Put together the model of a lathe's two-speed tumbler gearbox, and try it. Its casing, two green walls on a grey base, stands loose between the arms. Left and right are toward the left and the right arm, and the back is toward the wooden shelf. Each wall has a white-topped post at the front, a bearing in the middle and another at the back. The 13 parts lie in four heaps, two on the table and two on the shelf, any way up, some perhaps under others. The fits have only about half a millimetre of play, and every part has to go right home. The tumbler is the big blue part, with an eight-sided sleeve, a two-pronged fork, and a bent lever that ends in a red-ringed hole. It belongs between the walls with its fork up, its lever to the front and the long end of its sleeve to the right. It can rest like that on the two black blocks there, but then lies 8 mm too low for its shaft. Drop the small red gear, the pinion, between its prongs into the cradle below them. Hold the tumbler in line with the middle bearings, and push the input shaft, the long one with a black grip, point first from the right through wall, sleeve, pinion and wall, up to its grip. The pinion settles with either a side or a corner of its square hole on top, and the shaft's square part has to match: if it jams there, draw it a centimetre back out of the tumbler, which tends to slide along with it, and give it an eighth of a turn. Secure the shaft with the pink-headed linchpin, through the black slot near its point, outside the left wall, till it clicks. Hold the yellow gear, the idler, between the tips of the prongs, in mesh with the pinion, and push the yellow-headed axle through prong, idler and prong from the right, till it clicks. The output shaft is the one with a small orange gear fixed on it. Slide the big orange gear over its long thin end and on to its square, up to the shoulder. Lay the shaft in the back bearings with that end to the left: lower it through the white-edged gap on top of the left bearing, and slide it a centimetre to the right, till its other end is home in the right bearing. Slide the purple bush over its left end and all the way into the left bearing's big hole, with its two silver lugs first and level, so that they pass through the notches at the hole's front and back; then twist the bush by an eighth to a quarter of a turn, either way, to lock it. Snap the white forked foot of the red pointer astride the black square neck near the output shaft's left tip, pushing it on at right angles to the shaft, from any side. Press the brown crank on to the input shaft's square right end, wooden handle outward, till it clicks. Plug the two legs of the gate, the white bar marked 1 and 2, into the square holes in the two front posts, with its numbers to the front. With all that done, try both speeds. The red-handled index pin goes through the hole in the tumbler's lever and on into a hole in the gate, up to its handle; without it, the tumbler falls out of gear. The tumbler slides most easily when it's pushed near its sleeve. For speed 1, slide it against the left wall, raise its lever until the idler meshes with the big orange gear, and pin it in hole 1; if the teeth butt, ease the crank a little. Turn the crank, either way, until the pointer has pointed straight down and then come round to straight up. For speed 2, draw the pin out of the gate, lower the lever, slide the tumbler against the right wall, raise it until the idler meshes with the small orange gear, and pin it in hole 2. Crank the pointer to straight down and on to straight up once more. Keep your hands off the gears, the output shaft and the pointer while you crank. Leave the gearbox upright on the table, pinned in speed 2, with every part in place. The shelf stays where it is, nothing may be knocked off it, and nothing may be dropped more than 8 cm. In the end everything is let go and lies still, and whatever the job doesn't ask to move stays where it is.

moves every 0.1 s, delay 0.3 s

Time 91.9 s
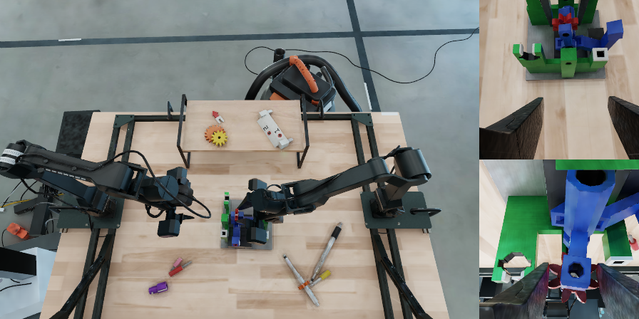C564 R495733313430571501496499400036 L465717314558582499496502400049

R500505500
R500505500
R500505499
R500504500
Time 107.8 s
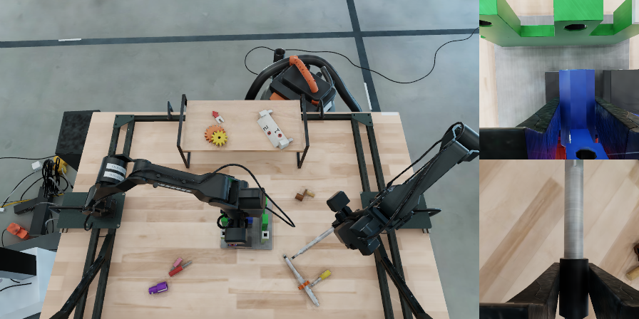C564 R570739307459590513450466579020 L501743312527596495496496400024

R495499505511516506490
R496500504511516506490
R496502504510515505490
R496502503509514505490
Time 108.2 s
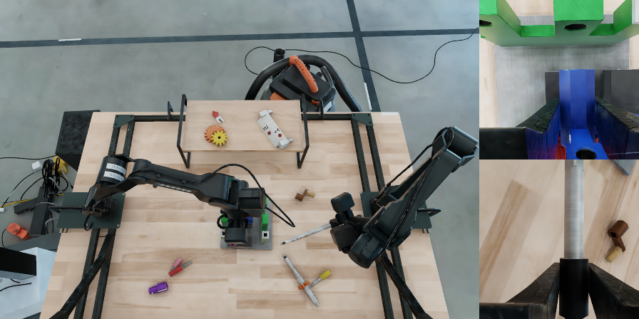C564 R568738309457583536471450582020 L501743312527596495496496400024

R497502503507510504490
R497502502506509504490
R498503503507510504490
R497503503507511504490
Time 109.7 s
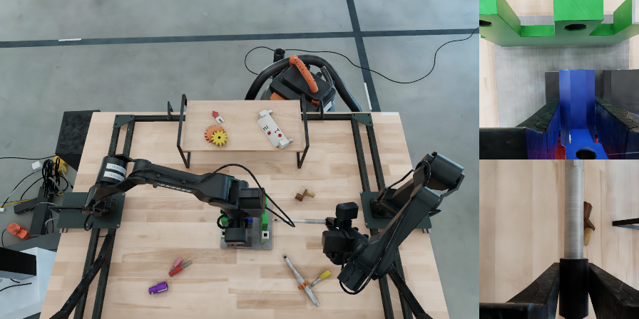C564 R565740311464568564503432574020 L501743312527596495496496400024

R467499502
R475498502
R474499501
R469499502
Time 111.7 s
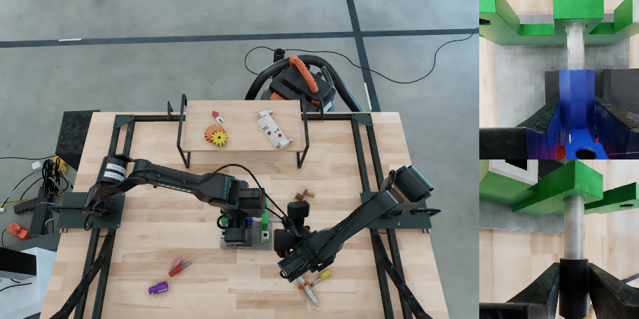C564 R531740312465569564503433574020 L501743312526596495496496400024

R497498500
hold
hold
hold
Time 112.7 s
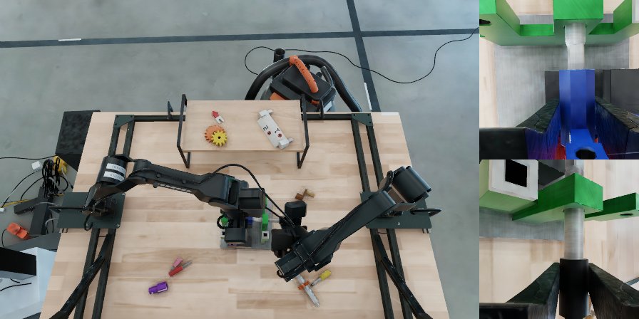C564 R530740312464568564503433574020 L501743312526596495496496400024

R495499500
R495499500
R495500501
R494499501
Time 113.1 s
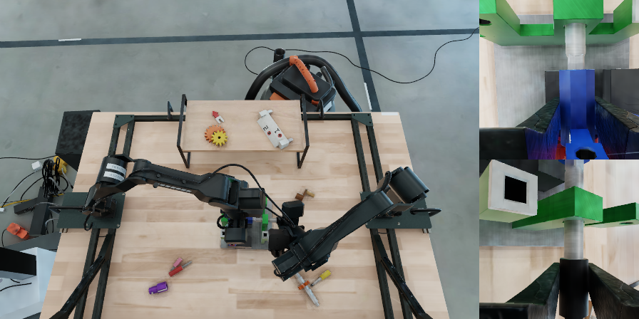C564 R528740313464568563503433574020 L501743312526596495496496400024

R494499501
R495500500
R495499501
R495499501
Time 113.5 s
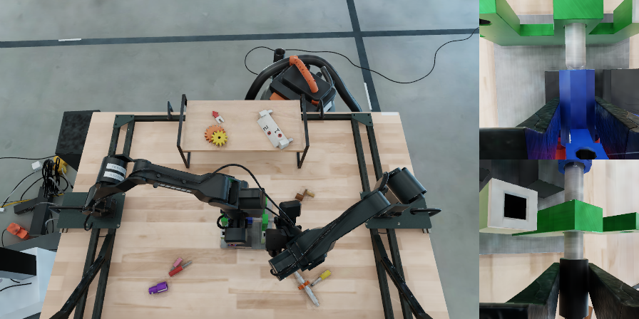C564 R525740313464568563503433574020 L501743312526596495496496400024

R495499501
R494499501
R494499500
R495499501
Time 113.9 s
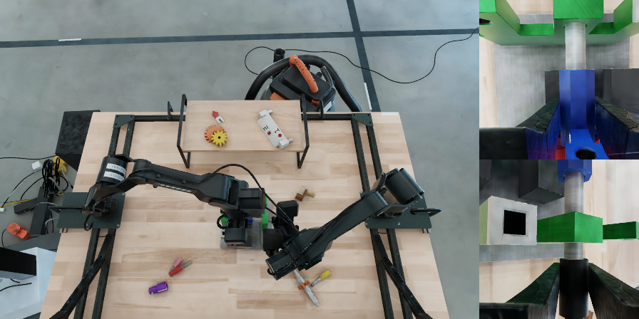C564 R524740313464568563503433574020 L501743312526596495496496400024

R495499501
R495499501
R495500501
R497499501
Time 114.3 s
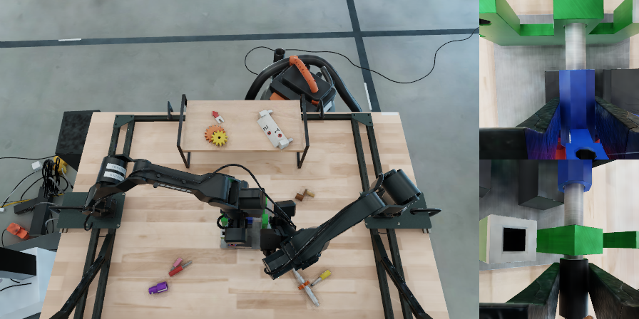C564 R522740313464568563503433574020 L501743312526596495496496400024

R500500500
R500500500
R500499500
hold
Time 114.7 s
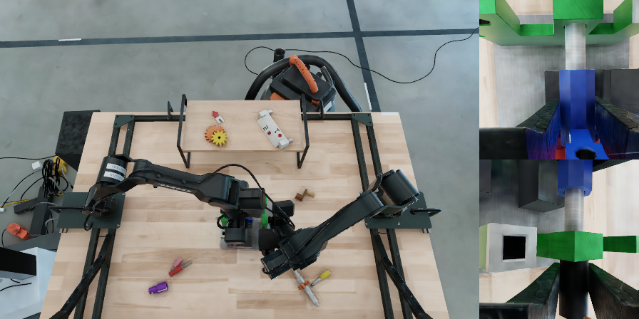C564 R521740313464569563502433574020 L501743312526596495496496400024

hold
L500500500500500500514
L500501500500500500513
L500500500500500500510
hold
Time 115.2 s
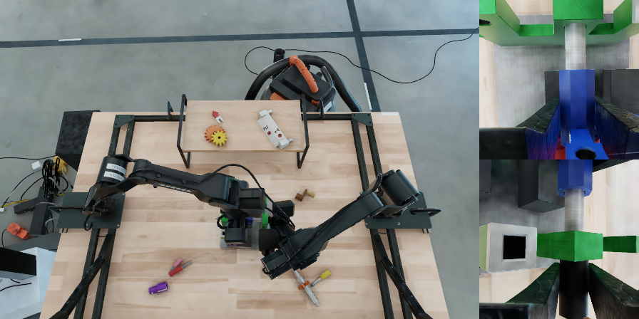C564 R521740313464568564503433574020 L501743312527596495496496400026

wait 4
L496490501
L493480501
L481474500
L470474501500500498500
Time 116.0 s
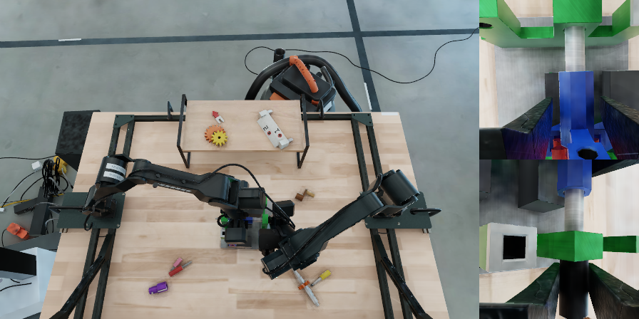C564 R521740313464568564503433574020 L501742312527596495496496400036

L463486500500499497500
L463496499501499497500
L467501498
L479500499501500498500
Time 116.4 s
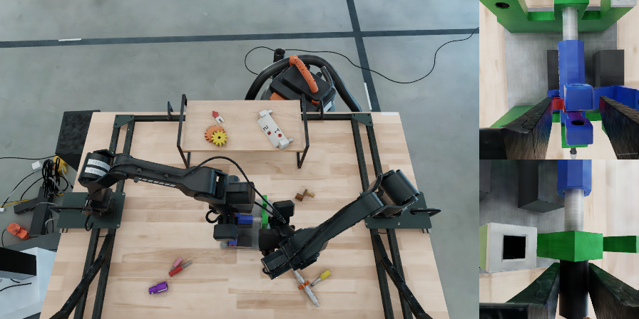C564 R521740313464568564503433574020 L492733313528596495496496400036

L483503499
L484506500
L484507500500499499500
L487505500
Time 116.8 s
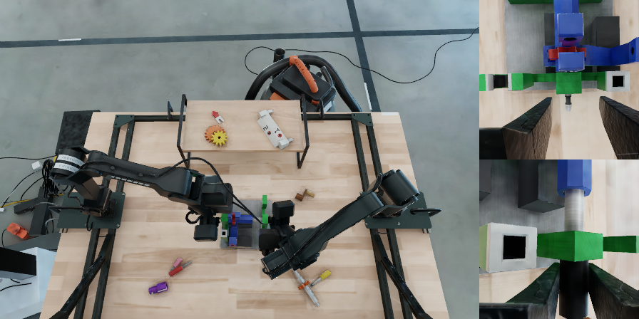C564 R521740313464568564503433574020 L481732312532595496496497400036

L490504499500500499500
L492503499
L493503500500500499500
L495502500
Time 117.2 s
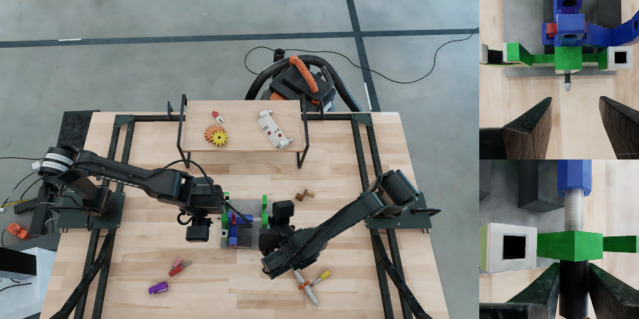C564 R521740313464568564503433574020 L475734312533594496496497400036

L495502500
L495501500
L495501500501500499500
L496501500
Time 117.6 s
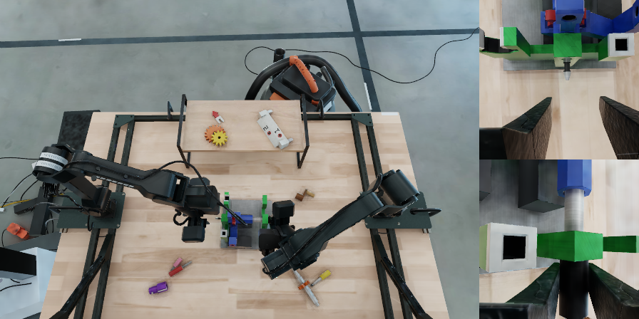C564 R521740313464568564503433574020 L473735312534594496496497400036

L498501499
hold
hold
hold
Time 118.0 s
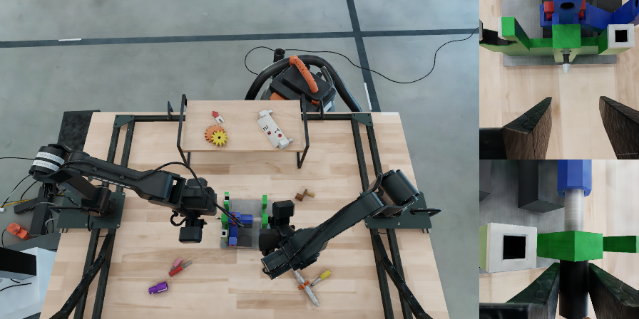C564 R521740313464568564503433574020 L472736312535594497496498400036

L496503496498494505487
L492506491496489509487
L491507488494486511491
L490508487494485511500
L489508486495486512500
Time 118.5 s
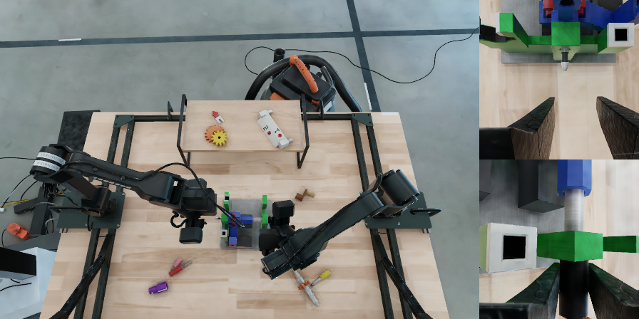C564 R521740313464568564503433574020 L470737311529596497504496400024

L489508485495486512500
L489508484495486511500
L489508484494486511500
L489508484494486511500
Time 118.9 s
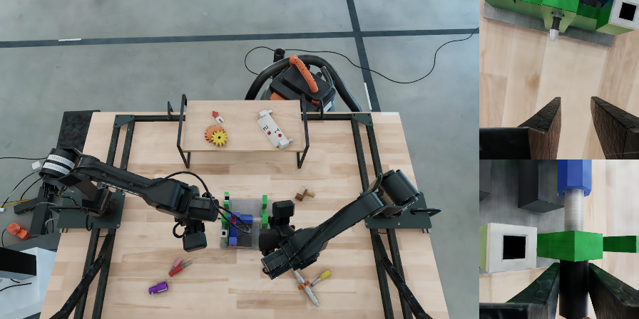C564 R521740313464568564503433574020 L466740306514599496525492403023

L488509484494486512500
L488509484495485512500
L488509485495486512500
L489508485495486511500
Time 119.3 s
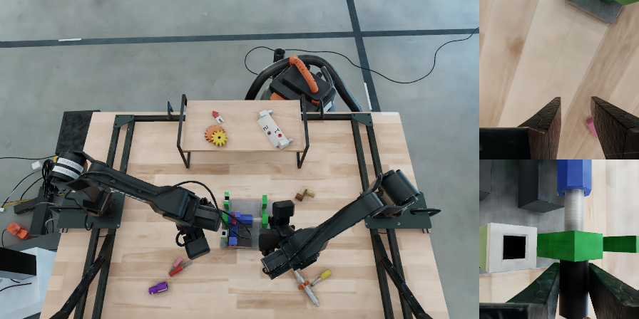C564 R521740313464568564503433574020 L461743299500599490544491411023

L489508485495487511500
L494505491497492507500
L495503492497492506500
L494504492497492507500
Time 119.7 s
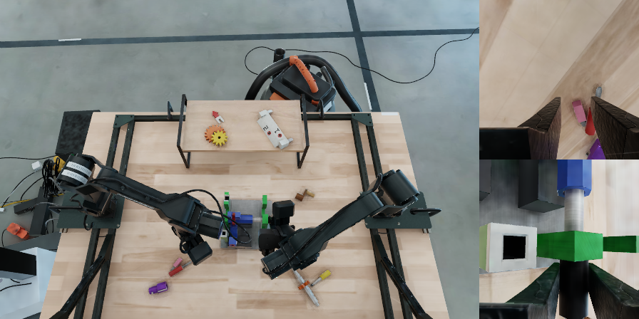C564 R521740313464568564503433574020 L456746294489598484560493420023

L494504492497492507500
L497503494498495504500
L498502496498496503500
L497502496498495504500
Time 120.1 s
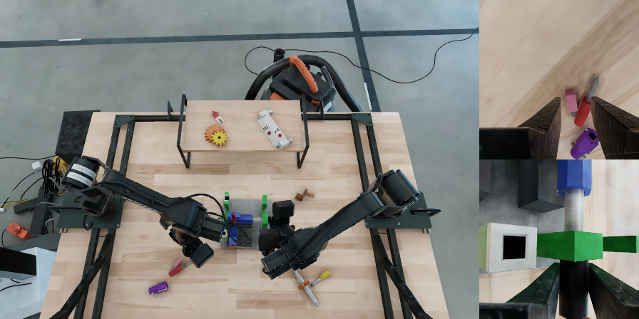C564 R521740313464568564503433574020 L454748290482596478570496428023

L496502496498495505500
L497502496498495504500
L497502495498495503500
L497502496499496504500
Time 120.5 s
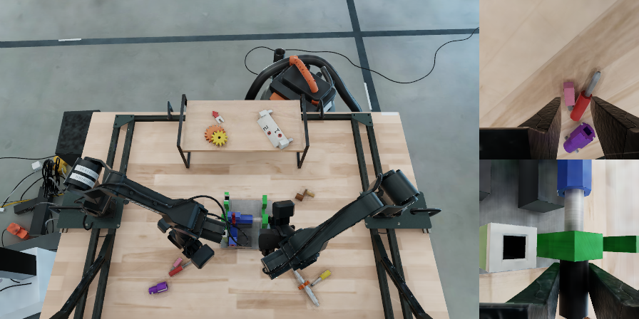C564 R521740313464568564503433574020 L453748288479594474574499433023

L498502498499498503500
hold
hold
hold
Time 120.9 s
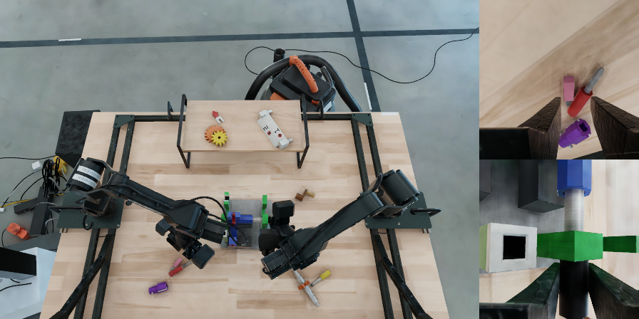C564 R521740313464568564503433574020 L452749287476593471578501438023

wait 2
L495514496
L491527493500501500500
L494521495
L497514496
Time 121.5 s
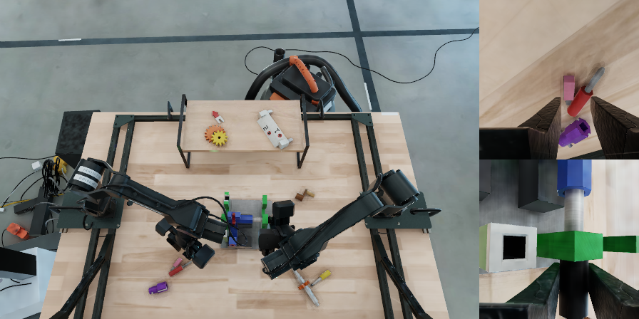C564 R521740313464568564503433574020 L451750287475592471579502438023

L497512495
L496512496
L498507497
L499504498500500500477
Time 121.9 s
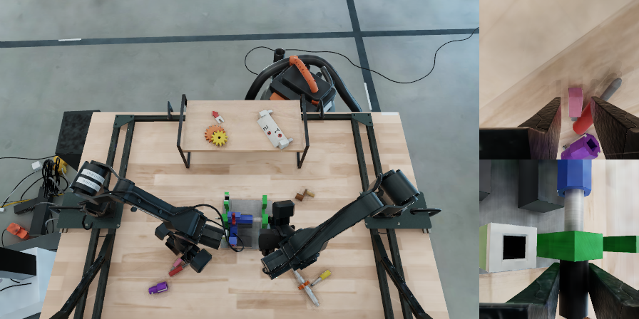C564 R521740313464568564503433574020 L449758285475592471578502437023

L500502499500500500477
L500500500500500500489
L500500500500500500489
L500500500500500500489
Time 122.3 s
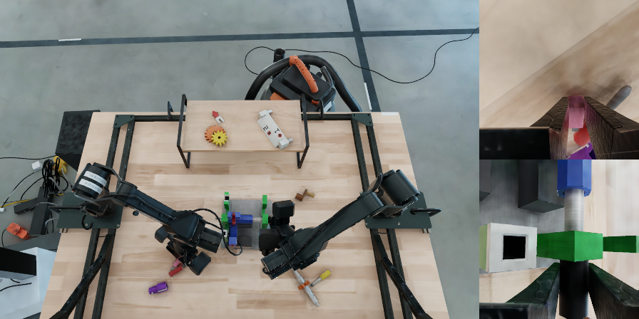C564 R521740313464568564503433574020 L448761284475592471578502437012

hold
L500492500
L500484500
L501478500
L500476500
L500485500
L500495500
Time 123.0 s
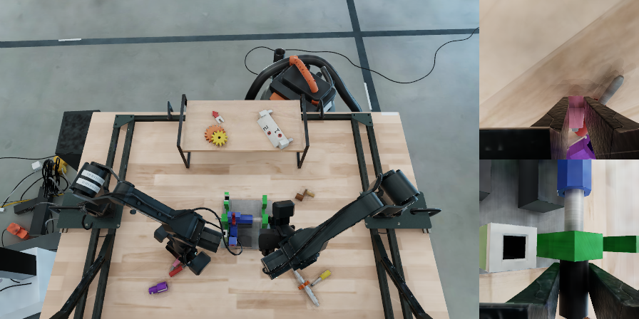C564 R521740313464568564503433574020 L448757284475592471578502437012

hold
hold
hold
hold
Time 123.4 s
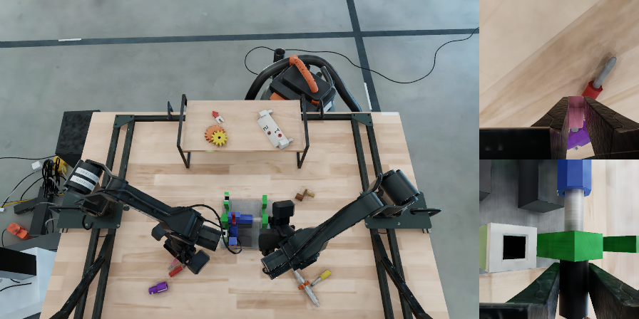C564 R521740313464568564503433574020 L448752284475592471578502437012

R500501499492499500490 L504497503505504494490
R499502499485499500490 L508494506509509489490
R500502499482499500490 L511493508511511486490
R500501498482499501490 L511493508511511486490
R500502499481499501490 L511493508511511486490
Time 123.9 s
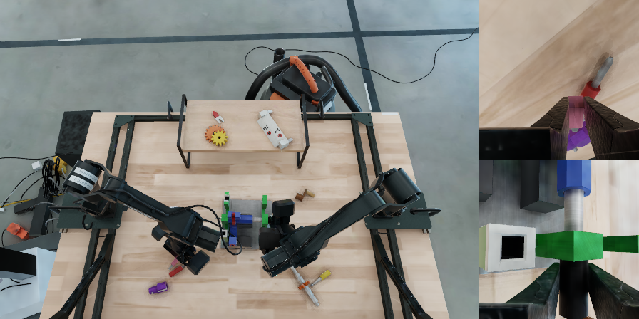C564 R521740313464574556503440580020 L449751285479595478574501433012

R500501498481499500490 L511493509511511487490
R500501498481498500490 L511492509511511487490
R500501498481498501490 L511492509511511486490
R500501498481498501490 L512492509511511486490
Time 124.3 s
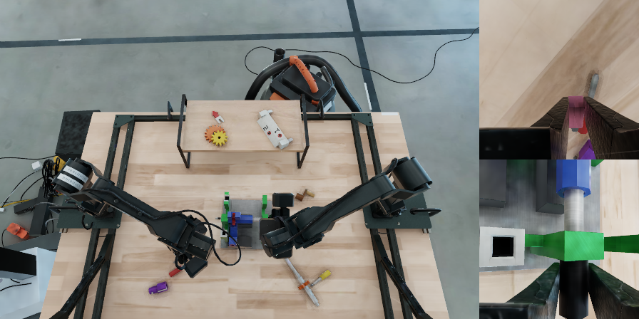C564 R521741312463586536503463593020 L454749288496600494563498422011

R500501498482499500490 L512492510511510487490
R500501497481499500490 L513491510512510487490
R500500498481499501490 L513491510511511487490
R500500497481498501490 L513491510511511486490
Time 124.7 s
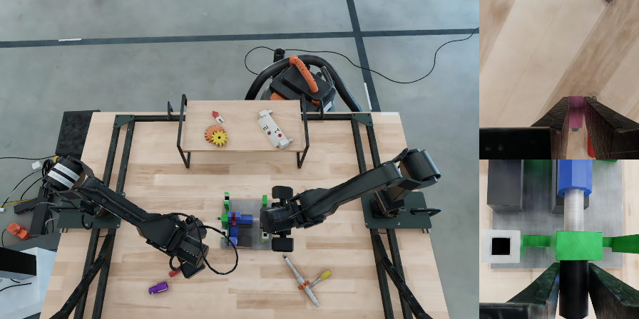C564 R521741312461591513504488599020 L459746292515599508550500413011

R500500497481498501490 L512491511511511486490
R501500497480498501490 L513490510512511486490
R500500497481499501490 L513491510511511487490
R500500497488499500490 L513491509511511487490
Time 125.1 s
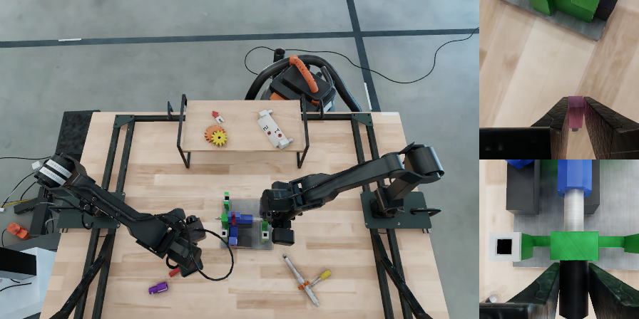C564 R521741312460591489504514599020 L464742296535592518536505407011

R500500498496499500490 L512491510511510487490
L512491510511510487490
L512491510511510486490
L512491509511511486490
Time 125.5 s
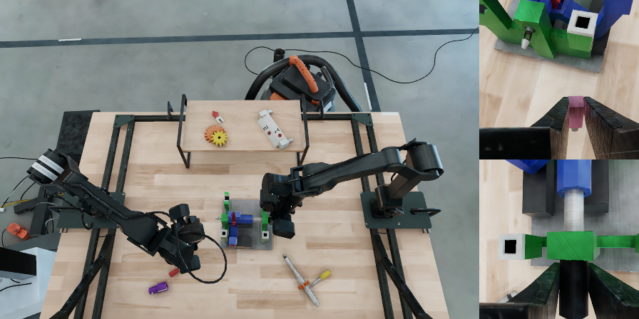C564 R521741311459588474504530595020 L470739300554580524522514404011

L512491509511511487490
L511491509512511487490
L510491508511510487490
L506495505507506492490
